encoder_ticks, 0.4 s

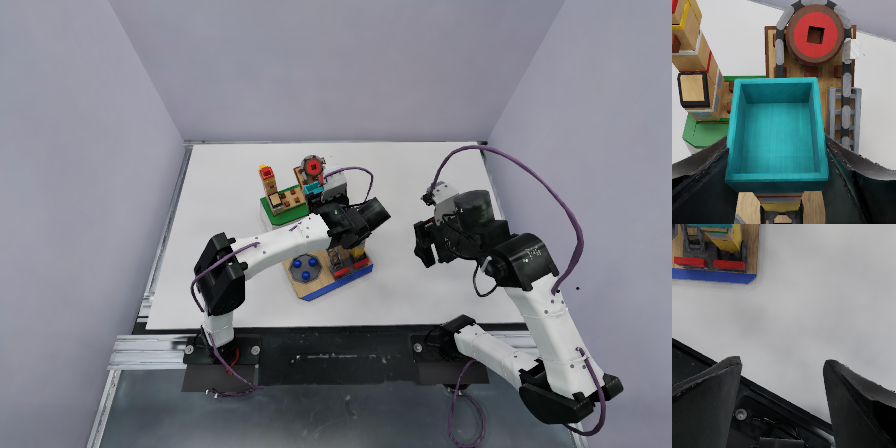R joints 26 53 76 -70 -3 -2, 175 -210 278, 61 34 -72, 49 -87 0, 56. L joints -59 107 94 -51 -79 -64, 335 45 235, 88 43 -18, 44 -90 1, 52. Camera -173 14 950, 51 -2 -86, -1 -100 1
2339,2648,2916,1248,2016,2024,56,1381,3270,3119,1465,1153,1314,52

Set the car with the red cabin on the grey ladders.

2339,2648,2916,1248,2016,2024,56,1384,3289,3127,1454,1156,1304,38
